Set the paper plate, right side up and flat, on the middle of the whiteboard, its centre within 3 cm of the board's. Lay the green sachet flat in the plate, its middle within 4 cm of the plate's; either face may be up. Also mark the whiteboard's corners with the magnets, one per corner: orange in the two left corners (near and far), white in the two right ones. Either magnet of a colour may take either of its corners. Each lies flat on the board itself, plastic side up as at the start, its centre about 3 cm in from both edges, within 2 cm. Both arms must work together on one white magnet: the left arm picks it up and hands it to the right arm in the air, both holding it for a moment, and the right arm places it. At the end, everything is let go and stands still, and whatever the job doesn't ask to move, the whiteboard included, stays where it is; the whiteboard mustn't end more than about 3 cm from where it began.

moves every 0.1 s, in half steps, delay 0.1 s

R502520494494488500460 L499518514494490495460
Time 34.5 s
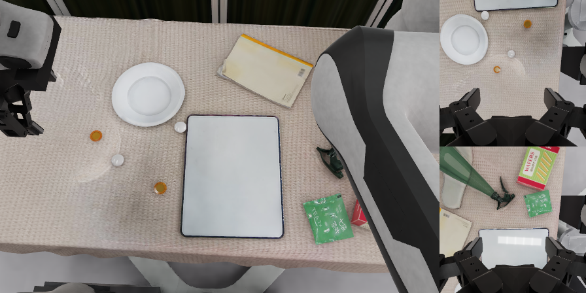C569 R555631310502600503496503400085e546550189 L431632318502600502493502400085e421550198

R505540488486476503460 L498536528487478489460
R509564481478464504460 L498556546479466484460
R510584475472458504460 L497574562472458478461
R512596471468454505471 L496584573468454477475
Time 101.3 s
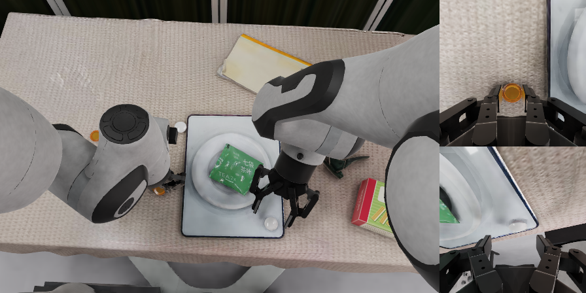C569 R528696286470574440587496452068e551549260 L467702303499600498599500489026e435545255

R480448570534542477510 L556428467
R470466573530540479500 L564448449498504498490
R467480569527536482500 L567470434496504498490
R469486561523534484500 L564488427
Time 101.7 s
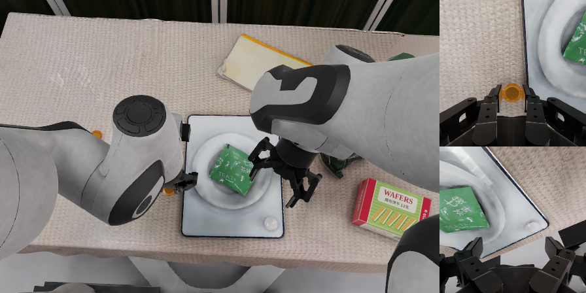C569 R526689298470586459576496435085e547544247 L475693299499600497599501488026e434542242

R475490540515524491500 L543496442
R480488532511522493500 L536504449496498498490
R482486528512520495500 L531506455
R484486523510518497500 L525506464
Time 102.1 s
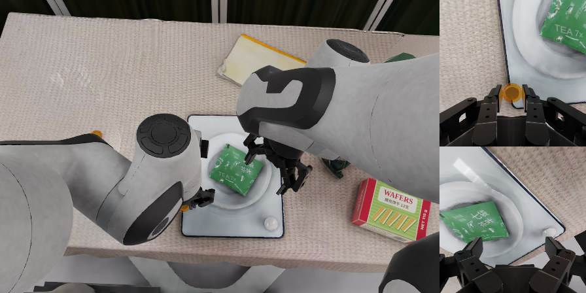C569 R524690306472591470567497426085e546544245 L482693290498600495599501487026e435542238

R484486521510516497500 L525514466496498498490
R484484519508514497500 L524518470494498496490
R486484519508514497500 L524522474494498496490
R485484517508512497500 L522526478494498496490
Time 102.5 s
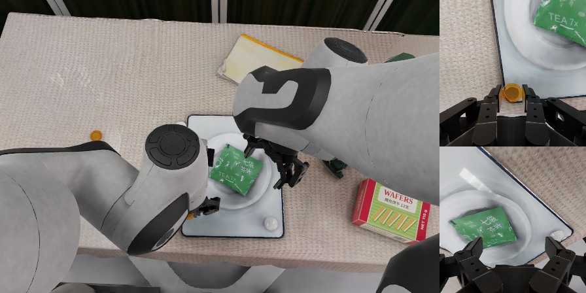C569 R523690309472593474564498423085e545544245 L484693287498600495599502487026e436542237

R485484515508512497500 L522530480494498496490
R485484515506510500500 L523534482494498496490
R485484511506510500500 L521530486494498496490
R487484507504508502500 L519532488496498496490
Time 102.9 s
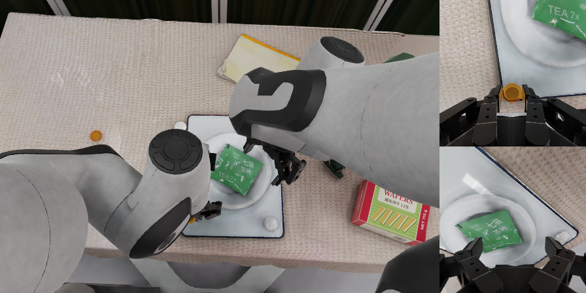C569 R522690311474594477561498421085e545544245 L485695285498600494599502487026e437542239

R488484505504506502500 L519532492
R488484503502506502500 L517528493
R488484503502506502500 L515522493
R488484503502506502500 L516518495
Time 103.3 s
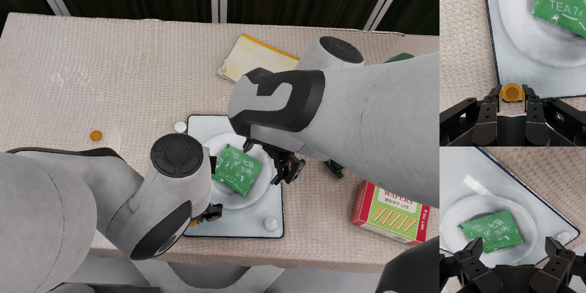C569 R522689311473594478561498421085e545544245 L485698285498600493599501488026e438543242

R490486503 L516514497
R496488500 L516512499
R500492498 L516512499
R502498494 L514512499
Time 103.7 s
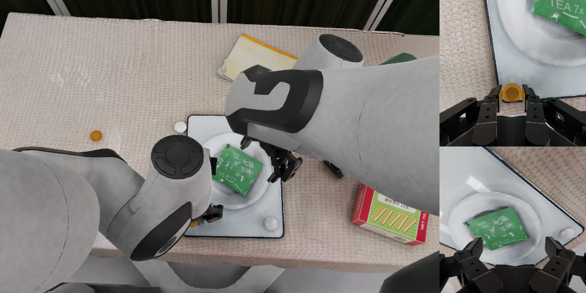C569 R520688312472594480559500419085e544543244 L486698284498600493599501488026e439543243

R503502492 L510510501
R503502492 L506506504
R502502496 L502502506
L500500506
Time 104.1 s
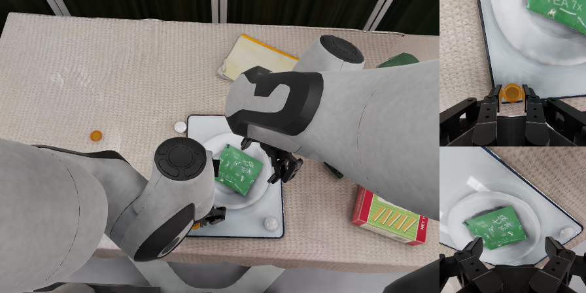C569 R521688311473594480559500419085e544543243 L487700284499600492599500488026e440543246

L498498504
L498496500
L498496498
L498496498
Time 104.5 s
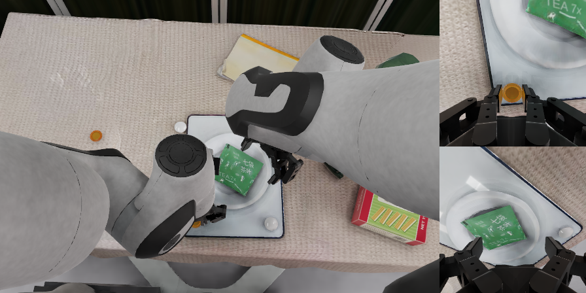C569 R521688311472594479558499419085e544543243 L487700284499600492599500488026e440544247

L498496498
L496496500
L496496500
L496496500
L496496500
L496502500
L496508500
L496510500
L496514500
L496516500
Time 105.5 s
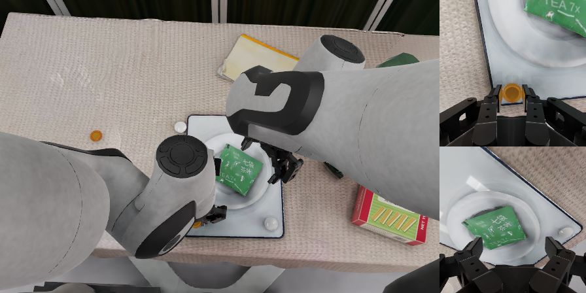C569 R521687311472594480559500419085e544543243 L487700284499600492599500487026e440544247

L496518500
L496518498
L496518498498494500490
L496518498498494500514
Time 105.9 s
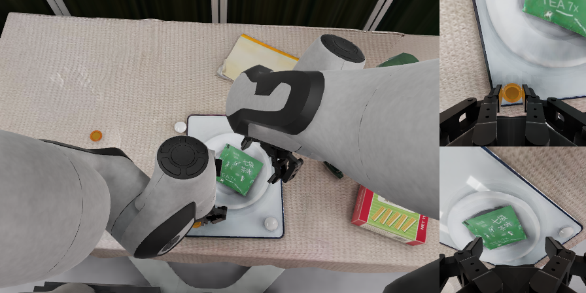C569 R521687311472594480559500419085e544543243 L487700284499600492599500485026e440544248

L496516500498494500511
L498514500498494500519
L498512500498494500514
L498486500500496500508
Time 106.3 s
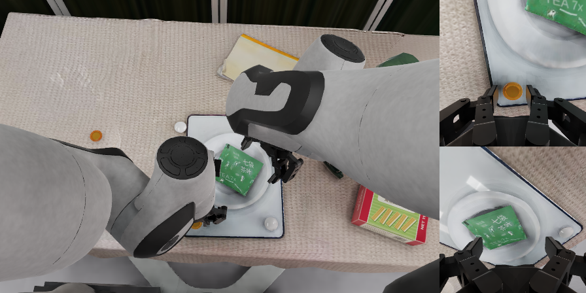C569 R521687311472594480559500419085e544543243 L487702284499600492599500487045e441544249

L500458502
L487432513502500500539
L474408526504502500539
L455414542506504500538
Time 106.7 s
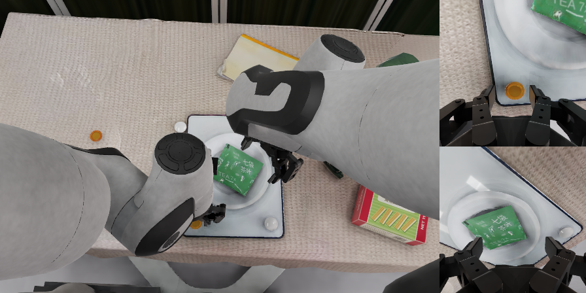C569 R521687311472594480559500419085e544543243 L486700285499599490599500489052e440544247

L440428555508504497526
L426450556508502497514
L418470553
L418482549
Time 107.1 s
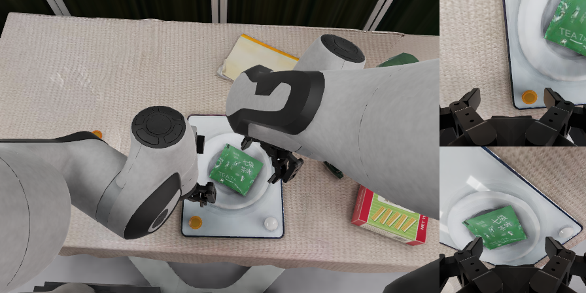C569 R521687311472594480559500419085e544543243 L479692294499600493599500489084e435542238

L420486551
R481502512502506496500 L424484552504506500500
R462504525502512494500 L426484554504506500500
R439506543503522490500 L428486556504506500500
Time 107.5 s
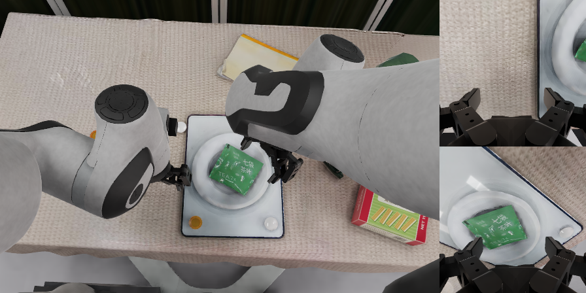C569 R520687312472594480558500419085e544543243 L466692302499600494600500491084e433542240

R422510556505528486500 L430488558504506500500
R413514561505530484500 L435488559504506498500
R409516562505530484500 L437490563504508498500
R411518561505530486500 L439492567502508498500
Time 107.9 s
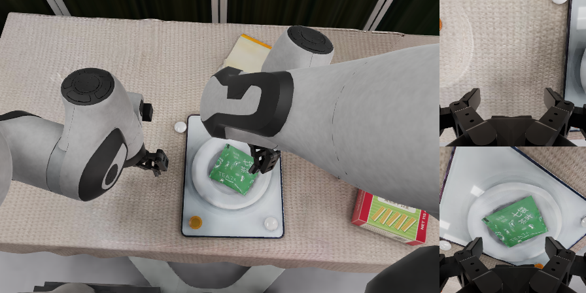C569 R510687318477596484549498413085e543544247 L454691310499600496600501491084e431542242

R413518563505530486500 L439496567502506498500
R415516563505532486500 L441498569502506498500
R413516565505532488500 L441500569502506498500
R411516565507532487500 L442502571500506498500
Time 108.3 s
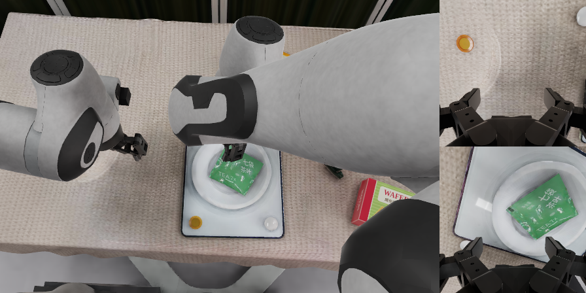C569 R498688326483598489536496407085e541547254 L443691319499600498600501490084e429542246

R413518567507530487500 L442502571500506498500
R415528565507532487500 L442510571502506498500
R419534563507534487500 L445518569502506498500
R440532549505526490500 L464516551500506498500
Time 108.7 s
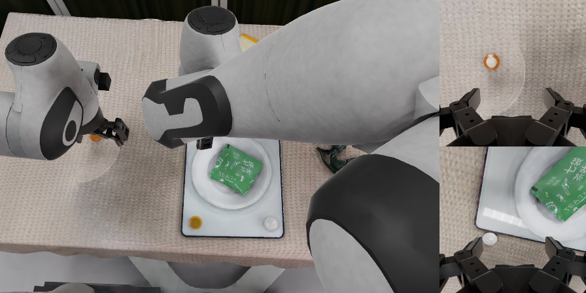C569 R486690334489599493523496403085e538551262 L433692328499600499600501491084e426543253

R451540542505524490500 L475524542500508498500
R461542537505524490500 L483526537502508498500
R468536531505522492500 L491520533502508498500
R472536526505520492500 L492522527502506498500
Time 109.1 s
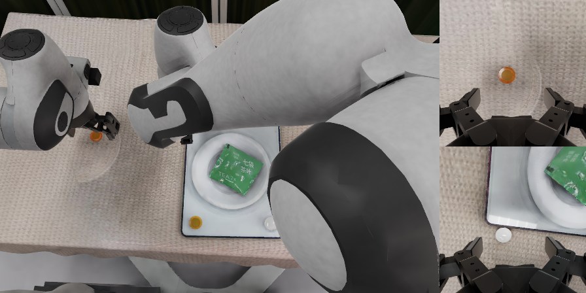C569 R479695339494600495510496401085e533556269 L427697333500600499600500491084e424546262

R476534522507518491500 L494520525502506500500
R480530520507516493500 L496516522502506500500
R481528516508514495500 L500514520502506500500
R483526515508512495500 L502510520
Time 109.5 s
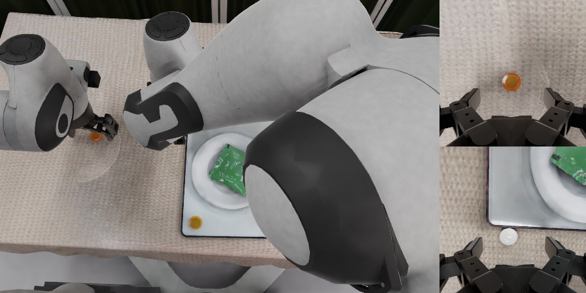C569 R478699340497600496504496400085e530559272 L426701334500600499599500490084e423548266

R485524513508512495500 L504508520
R487518513508510495500 L504502520
R487518513506510498500 L503504518
R487518513508510497500 L505504518
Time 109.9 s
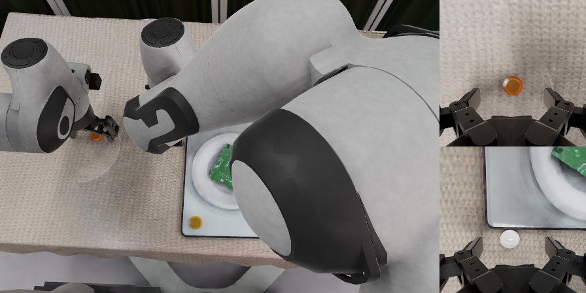C569 R477702341499600497501497400085e528560274 L425704334500600499599500490084e423549270

R489514513508508497500 L505502518
R489510511508508497500 L505498518
R487506509506506498500 L505494518
R487504511506504500500 L505490518
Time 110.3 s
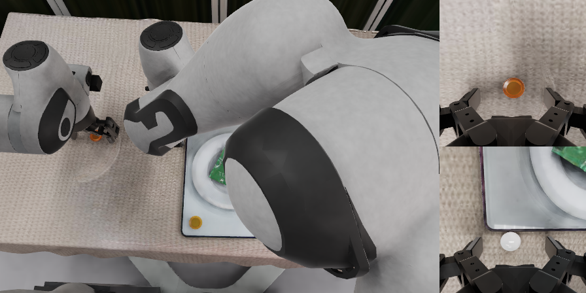C569 R477704341500600497499497400085e527561275 L425706334500600499599500489084e422550271

R489502511506504500500 L507490515
R489502511506504500500 L507490513
R491502507506504500500 L507492507
R492502505 L506494502
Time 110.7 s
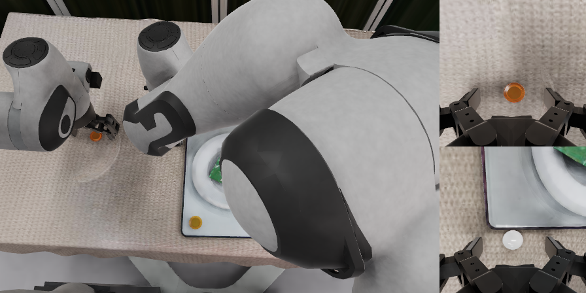C569 R476704342500600499497499400085e526562275 L425705336500600500599500489084e422550272

R496502502 L506496498
L504498496
L502498496
L498496496
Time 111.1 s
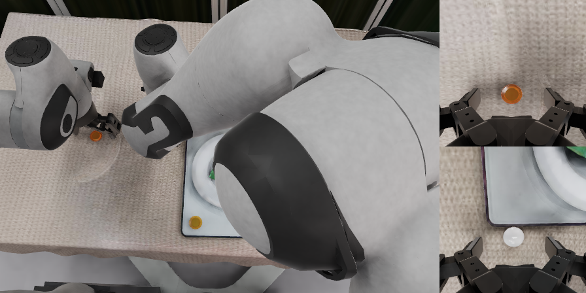C569 R475704342500600500496500400085e525562275 L426705337500600500599500488084e423550272

L498496498
L498496498
L498496500
L498496500
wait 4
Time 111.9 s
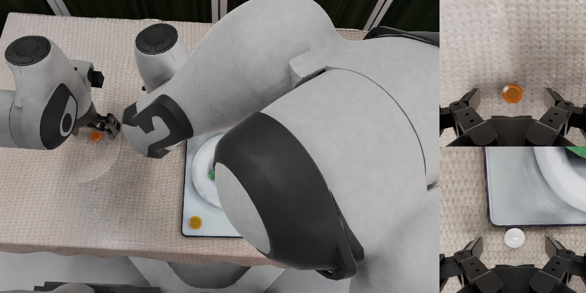C569 R476704342500600500496500400085e525562275 L426705337500600500599500488084e423550272

R500498498498500500485 L502496498500500500485
R502498498498500500485 L502496498500500500485
R502498498498500500473 L502496498500500500472
R504498498498500500486 L502498498500500498486
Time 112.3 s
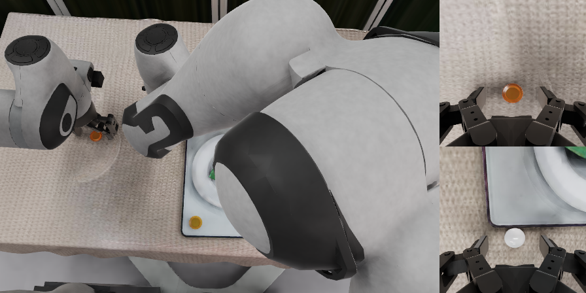C569 R476704343500600500496500400069e525562275 L426704337500600500599500487069e423550271

R504498498498500500477 L502500498500500498476
R502498498498500500489 L502500498500500500488
R502498496498498500481 L502500498500500500480
R500498496498498500491 L502500498500500500491
